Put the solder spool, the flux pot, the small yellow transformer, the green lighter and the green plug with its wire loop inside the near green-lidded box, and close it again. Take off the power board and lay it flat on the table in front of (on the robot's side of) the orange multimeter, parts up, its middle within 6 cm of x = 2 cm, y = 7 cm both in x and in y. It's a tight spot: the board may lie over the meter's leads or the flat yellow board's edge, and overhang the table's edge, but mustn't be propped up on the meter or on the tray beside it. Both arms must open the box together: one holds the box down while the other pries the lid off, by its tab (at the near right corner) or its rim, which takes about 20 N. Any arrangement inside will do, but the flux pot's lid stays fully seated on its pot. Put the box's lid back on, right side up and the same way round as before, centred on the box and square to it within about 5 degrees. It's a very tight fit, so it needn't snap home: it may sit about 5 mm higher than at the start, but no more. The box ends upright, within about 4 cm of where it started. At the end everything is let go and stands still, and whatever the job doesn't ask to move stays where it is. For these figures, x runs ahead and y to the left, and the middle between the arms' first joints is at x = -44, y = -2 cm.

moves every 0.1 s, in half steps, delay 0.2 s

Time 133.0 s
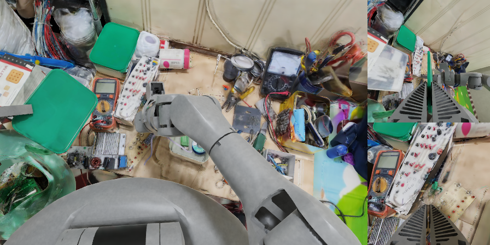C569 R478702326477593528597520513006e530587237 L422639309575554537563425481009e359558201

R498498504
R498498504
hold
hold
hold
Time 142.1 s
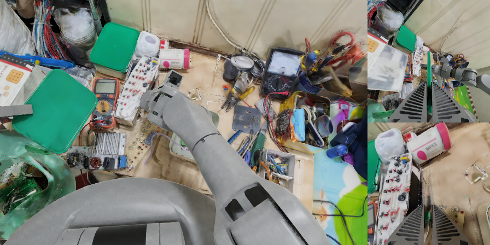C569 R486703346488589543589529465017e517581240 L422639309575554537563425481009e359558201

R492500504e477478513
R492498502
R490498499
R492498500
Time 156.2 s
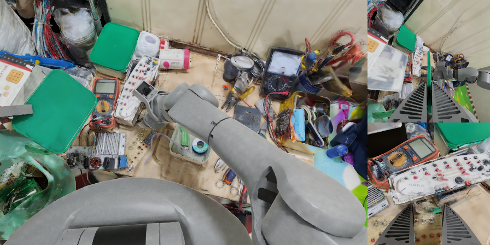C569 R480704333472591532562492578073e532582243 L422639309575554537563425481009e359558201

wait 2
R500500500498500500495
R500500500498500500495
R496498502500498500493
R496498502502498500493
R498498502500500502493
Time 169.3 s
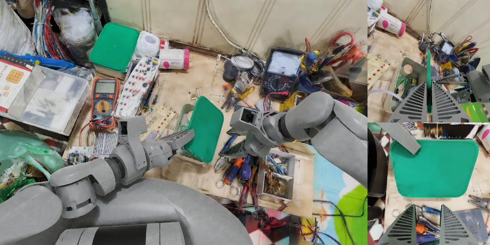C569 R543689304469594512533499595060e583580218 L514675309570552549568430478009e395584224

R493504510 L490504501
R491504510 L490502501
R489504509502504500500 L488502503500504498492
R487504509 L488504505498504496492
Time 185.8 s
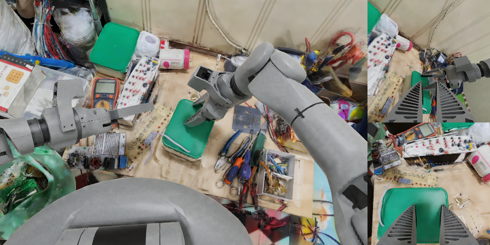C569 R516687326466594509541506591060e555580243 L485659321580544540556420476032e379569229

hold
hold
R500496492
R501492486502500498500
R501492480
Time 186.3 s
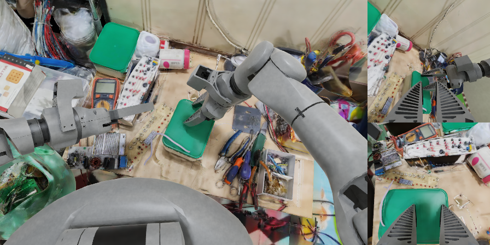C569 R516686326466594509540506591060e556580242 L485659321580544540556420476032e379569229

R503494480502500498500
R501492482502500498500
R501496488
R503502486504500498500
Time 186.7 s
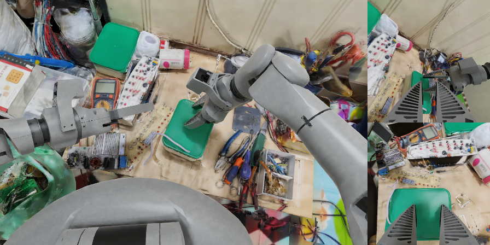C569 R515683323467594510540504591060e560581239 L485659321580544540556420476032e379569229

R503504484504500496500
R503506474504500496500
R505504478504500496500
R505506476504500496500
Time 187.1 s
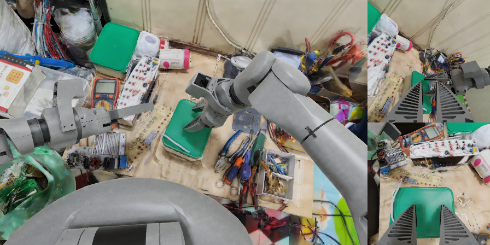C569 R515683320468594512540502592060e564583235 L485659321580544540556420476032e379569229

R505506478504500496500
R505514484
R504520492
R502516500
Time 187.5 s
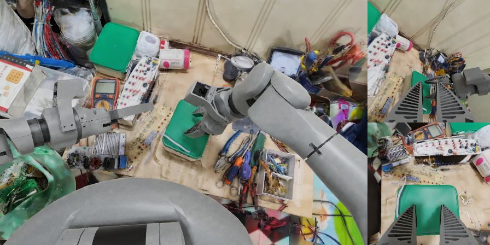C569 R516683317470594515540499592060e567584231 L485659321580544540556420476032e379569229

R498510500
R498508500
R498508500
R500508500
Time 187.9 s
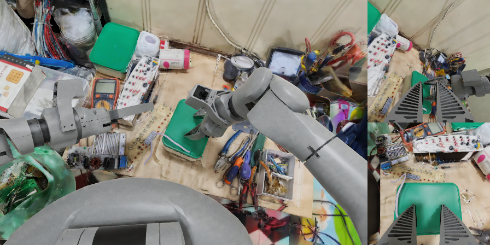C569 R516686316470594515541499591060e567585230 L485659321580544540556420476032e379569229

R500508500
R498508498
R498508498
R498510498
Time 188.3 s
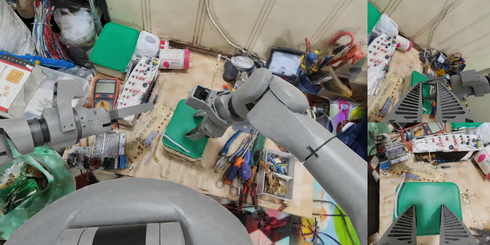C569 R516686316470594515541499591060e566585230 L485659321580544540556420476032e379569229

R498510500
R498510500
R498508500
R500508500
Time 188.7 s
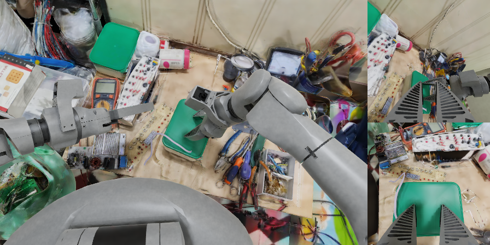C569 R516687316470594515541499591060e566585230 L485659321580544540556420476032e379569229

R500508500
R500508500
R500510500
R500500500500500500500
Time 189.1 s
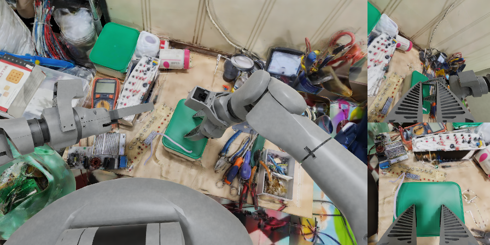C569 R516688316470594515541499591060e566585230 L485659321580544540556420476032e379569229

hold
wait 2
R500490498
R500480498
R500472500
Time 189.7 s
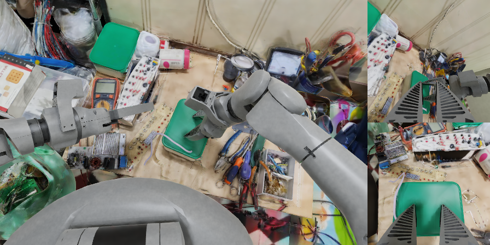C569 R516688316470594515541499591060e566585230 L485659321580544540556420476032e379569229

R500468500
R500478502
R500490504
R500496502
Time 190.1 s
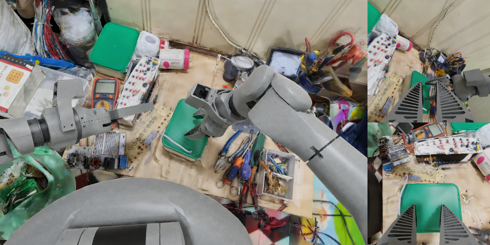C569 R516683315470594514541499591060e568584230 L485659321580544540556420476032e379569229

R500496502
hold
hold
hold
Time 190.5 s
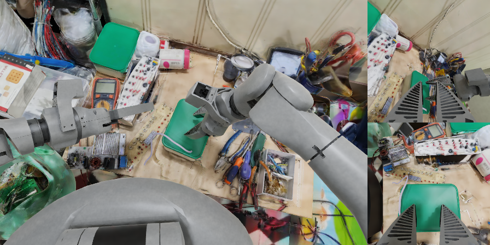C569 R516682316470594515541499591060e568584230 L485659321580544540556420476032e379569229

R492500504
R486502507
R481504509
R482506507
R482504507
R481506509
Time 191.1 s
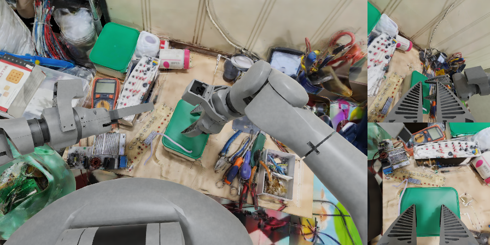C569 R513682317469594514541499591060e566584231 L485659321580544540556420476032e379569229

R483506509
R490504507
R490506507
R488508507500498500500
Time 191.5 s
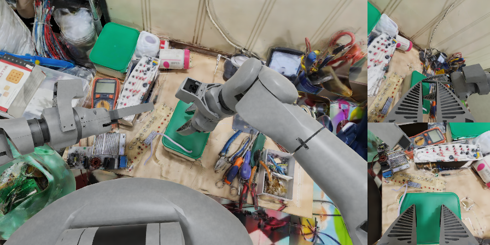C569 R510682318469594514541499591060e563584233 L485659321580544540556420476032e379569229

R482508507
R479506509
R479506509
R479506509
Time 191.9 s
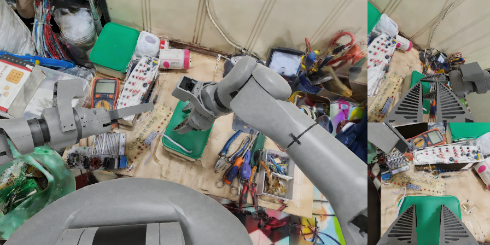C569 R507683320469594514541500591060e560584235 L485659321580544540556420476032e379569229

R486504507
R492510506
R498518504
R498516502
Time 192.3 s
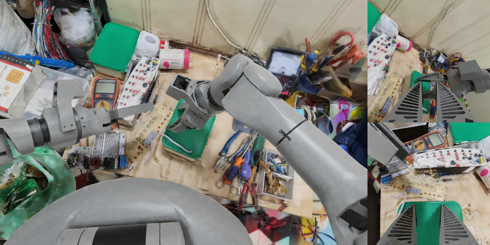C569 R504684321469594514541500591060e558584236 L485659321580544540556420476032e379569229

R500510500
R500506500
R500508500
R500508500
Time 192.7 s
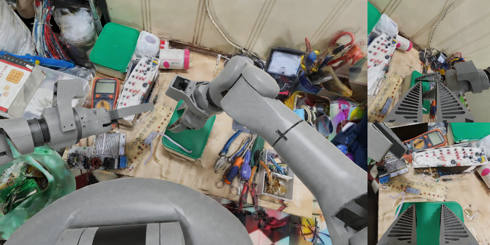C569 R504686321469594514541500591060e556585236 L485659321580544540556420476032e379569229

R500508500
R500508500
R500508500
R500508500
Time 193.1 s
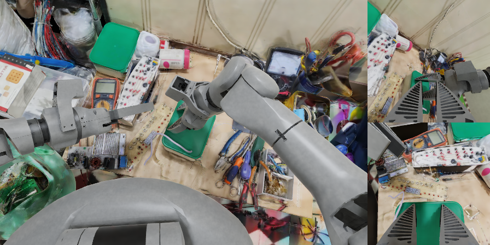C569 R504686321469594514541500591060e556585236 L485659321580544540556420476032e379569229

R500508500
R500508500
R500508500
R500508500
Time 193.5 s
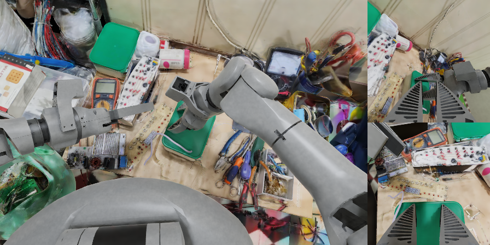C569 R504687321469594514541500591060e556585236 L485659321580544540556420476032e379569229

R500508500
R500510500
R500510498
R502510498
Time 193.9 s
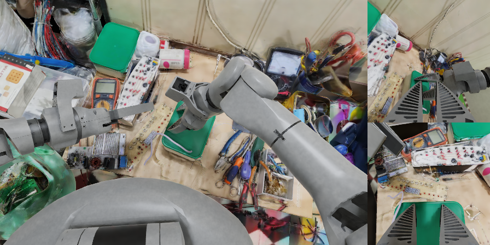C569 R504687321469594514541500591060e555585236 L485659321580544540556420476032e379569229

R502512498
R502512498
R502514498
R500500500500500500500
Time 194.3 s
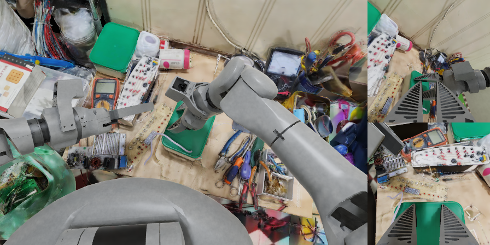C569 R503688321468594514541500591060e555585236 L485659321580544540556420476032e379569229

R500500500
R502500498
hold
R500490498
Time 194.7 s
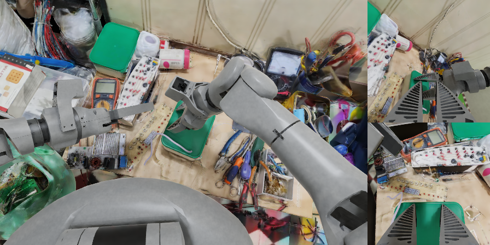C569 R503688322468594514541500591060e555585236 L485659321580544540556420476032e379569229

R500482498
R500474500
R502468500
R502478500
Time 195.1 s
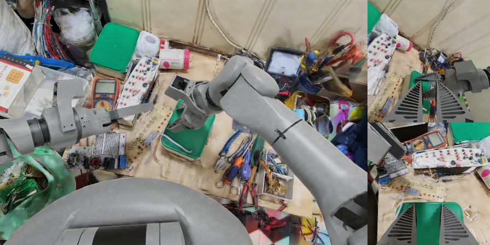C569 R503685321468594514541500591060e556585236 L485659321580544540556420476032e379569229

R502494500
hold
hold
R510498495
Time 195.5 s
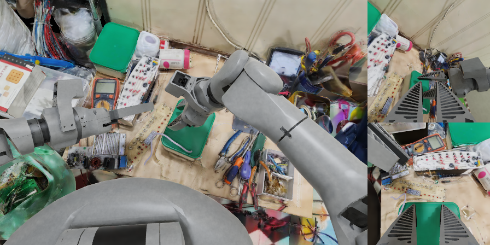C569 R503682322468594514541500591060e558584236 L485659321580544540556420476032e379569229

R521496489
R529496484
R529498482
R529498482
R529498482
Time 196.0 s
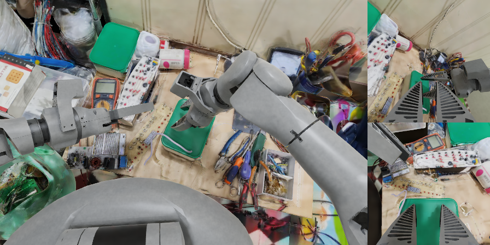C569 R507680320468594514541500591060e562584235 L485659321580544540556420476032e379569229

R529498482
R527500481500500498500
R527500481
R527498481
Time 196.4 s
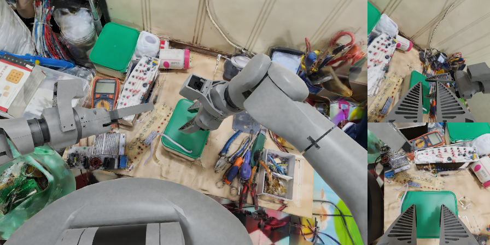C569 R512679318468594514541500591060e567583232 L485659321580544540556420476032e379569229

R529498484
R529498482
R529498482
R527498481500498498500
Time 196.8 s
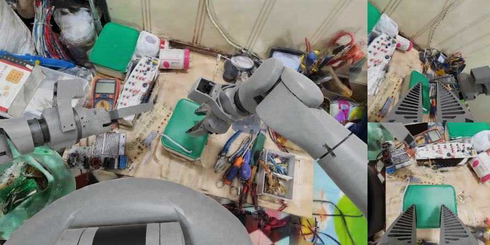C569 R516678316469594515541499591060e570583229 L485659321580544540556420476032e379569229

R525498483
R523496483
R523498485
R519498485
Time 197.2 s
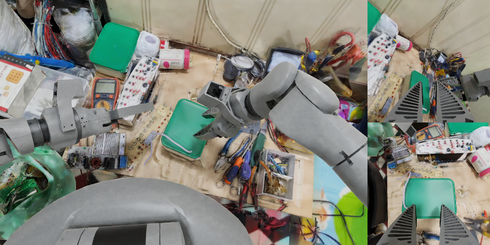C569 R523676313470594515541499591060e575581226 L485659321580544540556420476032e379569229

R517498487
R515500487
R515500489
R513500489
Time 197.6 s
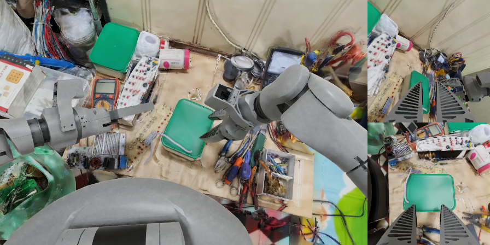C569 R527675311470594515541499591060e578580224 L485659321580544540556420476032e379569229

R511500491
R509500490
R507500490502498500500
R506500492
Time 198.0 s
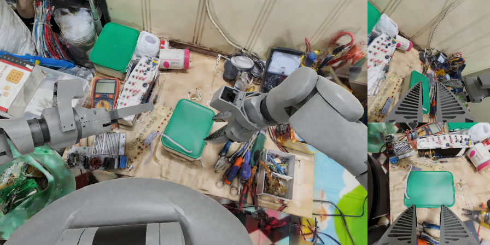C569 R529675310470594515541499591060e580579223 L485659321580544540556420476032e379569229

R508502492
R508500494
R506500494
R506500494
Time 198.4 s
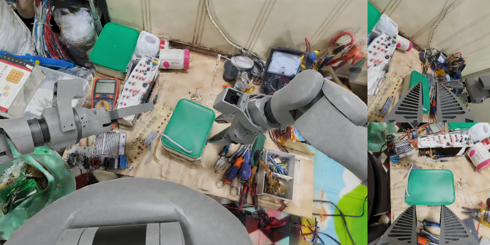C569 R531674308470594515540498592060e582579221 L485659321580544540556420476032e379569229

R506500494
R506500494
R506500494
R506500494
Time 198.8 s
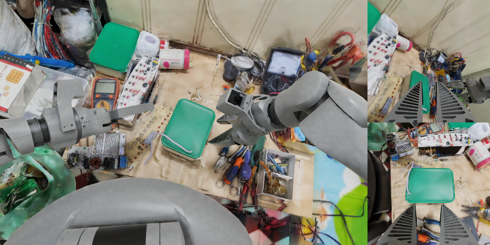C569 R532674308470594515540498592060e583578220 L485659321580544540556420476032e379569229

R506500494
R504502496
hold
hold
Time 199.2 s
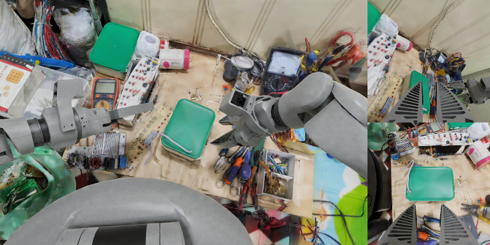C569 R534673307470594515540498592060e584578219 L485659321580544540556420476032e379569229

hold
hold
hold
hold
hold
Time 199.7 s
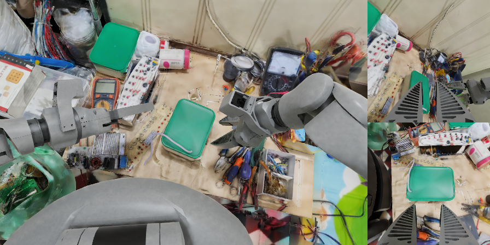C569 R534673307470594515540498592060e585578219 L485659321580544540556420476032e379569229

hold
hold
hold
hold
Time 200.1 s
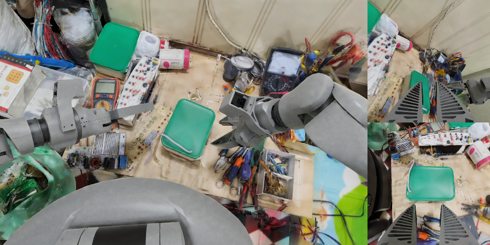C569 R534674307470594515540498592060e585578219 L485659321580544540556420476032e379569229

hold
hold
hold
hold
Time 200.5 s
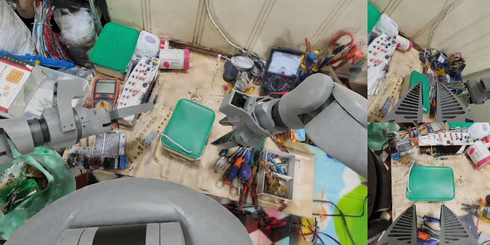C569 R534674307470594515540498592060e585578219 L485659321580544540556420476032e379569229

done
